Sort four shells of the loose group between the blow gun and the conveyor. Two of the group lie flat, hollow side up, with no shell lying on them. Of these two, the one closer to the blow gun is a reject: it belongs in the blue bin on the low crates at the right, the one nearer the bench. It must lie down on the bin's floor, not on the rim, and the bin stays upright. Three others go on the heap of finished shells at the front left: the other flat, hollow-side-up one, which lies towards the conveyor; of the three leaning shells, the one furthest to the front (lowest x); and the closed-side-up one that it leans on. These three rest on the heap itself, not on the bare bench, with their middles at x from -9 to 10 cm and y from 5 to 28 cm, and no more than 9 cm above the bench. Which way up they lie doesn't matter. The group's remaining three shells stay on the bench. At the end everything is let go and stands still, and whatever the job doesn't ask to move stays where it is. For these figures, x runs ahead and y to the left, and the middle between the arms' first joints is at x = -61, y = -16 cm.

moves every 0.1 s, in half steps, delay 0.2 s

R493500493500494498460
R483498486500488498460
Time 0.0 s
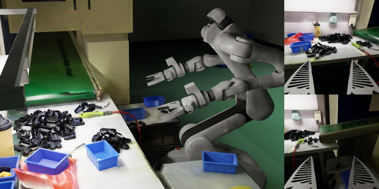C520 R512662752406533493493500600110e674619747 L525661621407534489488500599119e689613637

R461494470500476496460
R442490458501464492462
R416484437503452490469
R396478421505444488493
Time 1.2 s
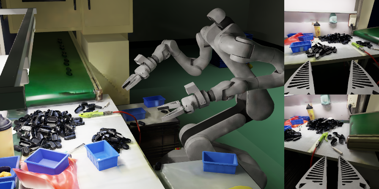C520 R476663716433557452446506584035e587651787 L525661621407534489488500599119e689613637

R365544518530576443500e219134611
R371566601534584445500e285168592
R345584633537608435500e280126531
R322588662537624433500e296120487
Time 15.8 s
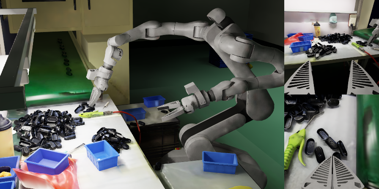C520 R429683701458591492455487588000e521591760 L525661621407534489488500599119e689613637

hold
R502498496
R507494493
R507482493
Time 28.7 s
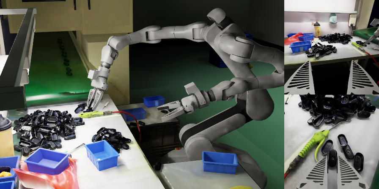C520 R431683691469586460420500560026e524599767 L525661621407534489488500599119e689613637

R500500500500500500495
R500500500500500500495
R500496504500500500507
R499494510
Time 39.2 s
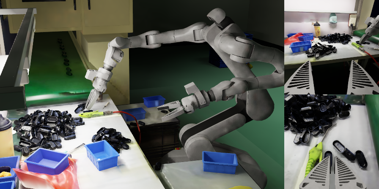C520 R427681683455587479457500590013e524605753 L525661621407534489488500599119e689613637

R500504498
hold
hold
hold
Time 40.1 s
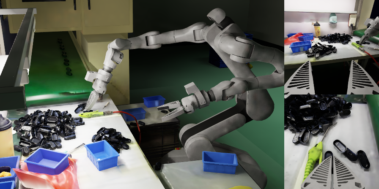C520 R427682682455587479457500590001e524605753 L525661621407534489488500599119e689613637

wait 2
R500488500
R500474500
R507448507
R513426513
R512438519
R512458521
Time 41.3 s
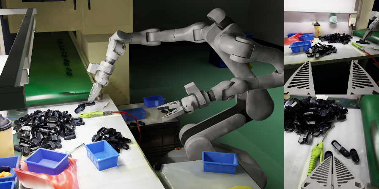C520 R431671686455587479457500590001e523602758 L525661621407534489488500599119e689613637

R500490498
R500490498
R500490498
R500490498
R500492500
R500496500
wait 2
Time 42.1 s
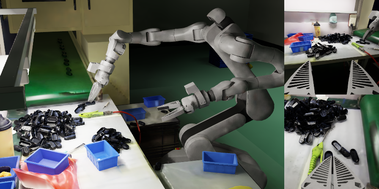C520 R431670686455587479457500590001e523602759 L525661621407534489488500599119e689613637

R507498509
R516496518500498500499
R536498542500494498499
R554502562502492496499
R573506590505490494499
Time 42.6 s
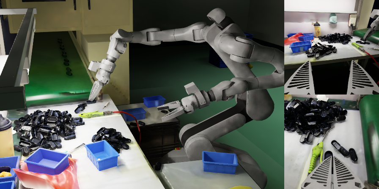C520 R435668691456587477454500589001e525602768 L525661621407534489488500599119e689613637

R587506606505488492499e544484621
R590516620505488492499e553480624
R584512623505490494499
R579526625507490493499
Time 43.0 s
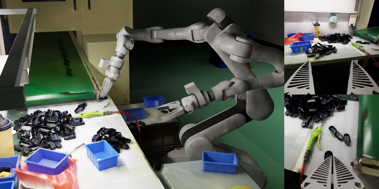C520 R453669710462589476446500584001e534601787 L525661621407534489488500599119e689613637

R579542627507488491499
R575558625507488489499
R575566625509490487499
R572576622509490487499
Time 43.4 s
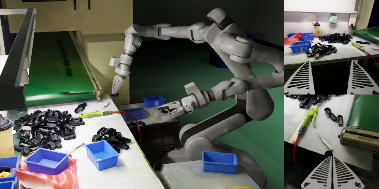C520 R467676734469592477439499579001e546600803 L525661621407534489488500599119e689613637

R566580620509490487499
R562588615510492485499
R559594611510492485499
R555594604507492487499
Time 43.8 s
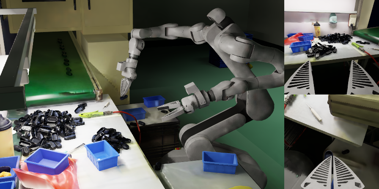C520 R476689755476595481434498575001e557601811 L525661621407534489488500599119e689613637

R552590600507492489499
R543578585507492489499
R537566572505494490499
R525544547503496494499
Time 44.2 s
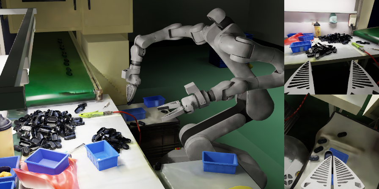C520 R485706775484598487429498571001e566603816 L525661621407534489488500599119e689613637

R519532532
R511518513
R510512505
R508508501
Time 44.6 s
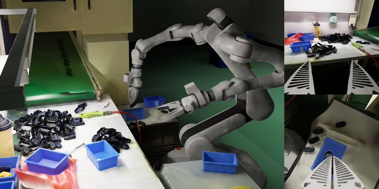C520 R487711782486598488428499570001e569603817 L525661621407534489488500599119e689613637

R508508501
R508508501
R508508501
R506508501
R504504500
hold
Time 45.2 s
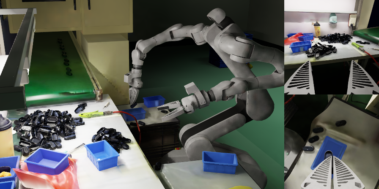C520 R488712782487598487428499569001e569603817 L525661621407534489488500599119e689613637

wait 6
R500514496
R499524492
R495552487
R494572483
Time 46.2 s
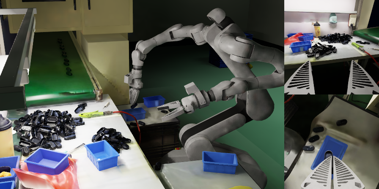C520 R488714782487598488428499569001e569605816 L525661621407534489488500599119e689613637

R497570486
R497558490
R499538494
R500524496
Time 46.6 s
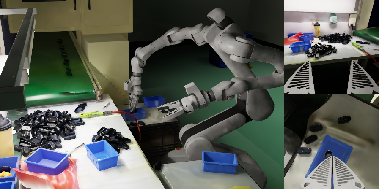C520 R487728779487598487428500569001e566609814 L525661621407534489488500599119e689613637

R498510500
R498504500
R498500500502500500514
R498500500502500500514
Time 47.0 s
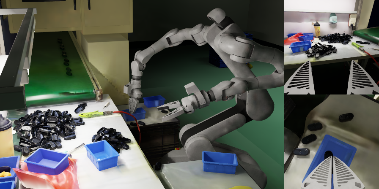C520 R487730779487598487428500569001e566611813 L525661621407534489488500599119e689613637

R500500502500500498511
hold
R498498504
R496496502
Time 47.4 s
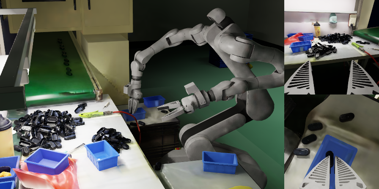C520 R488731779488599487428500569013e565611813 L525661621407534489488500599119e689613637

R496496502
R496498502
R496498502
R498496500
R498496500
hold
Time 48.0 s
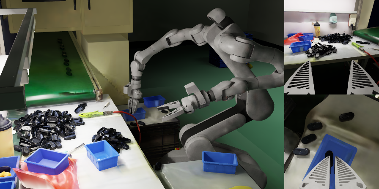C520 R487730779488599487428500569013e565611813 L525661621407534489488500599119e689613637

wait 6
R500488500
R500476500
R498446500
R496420498
R501392508497502506500
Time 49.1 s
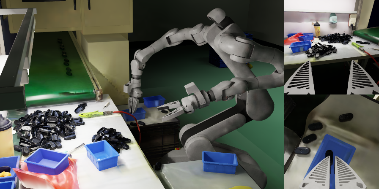C520 R488726779489599488428500569013e567608814 L525661621407534489488500599119e689613637

R510376517495502508500
R512398523498500502540
R506434519495500506540
R508438517493500509540e555544508
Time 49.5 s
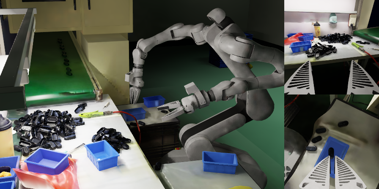C520 R489703782486598486428500569040e571602818 L525661621407534489488500599119e689613637

R538472518494500503523e568552507
R566488523496500500512e574546508
R566492523e566534507
R564500521499502494500e558524506
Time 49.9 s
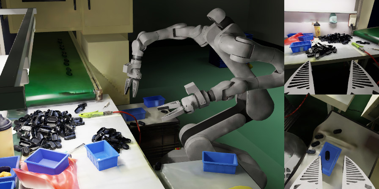C520 R484695782481597484428497569071e574603818 L525661621407534489488500599119e689613637

R560508518499502494500e546516505
R555522514499500492500e532510503
R548534507499500490500
R522520502501500494500
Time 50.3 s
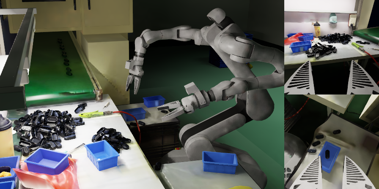C520 R491693784482597483428499569071e579606819 L525661621407534489488500599119e689613637

R502504500
hold
hold
hold
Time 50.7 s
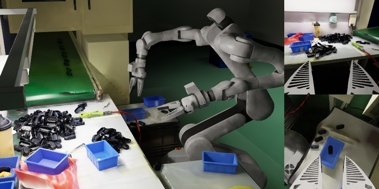C520 R492695784483597483428499569071e581607819 L525661621407534489488500599119e689613637

hold
hold
hold
hold
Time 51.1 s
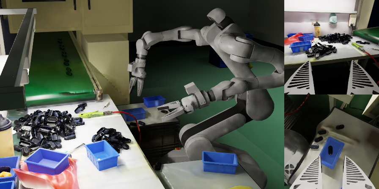C520 R492695784483597483428499569071e581607819 L525661621407534489488500599119e689613637

hold
hold
hold
hold
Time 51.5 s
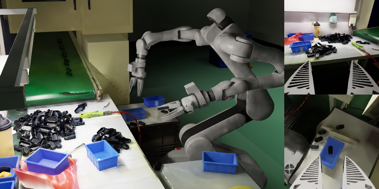C520 R492695784483597483428499569071e581607819 L525661621407534489488500599119e689613637

hold
hold
hold
hold
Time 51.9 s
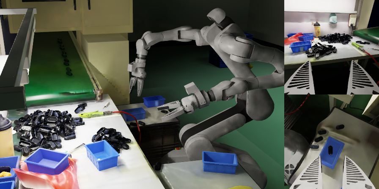C520 R492695784483597483428499569071e581607819 L525661621407534489488500599119e689613637

done
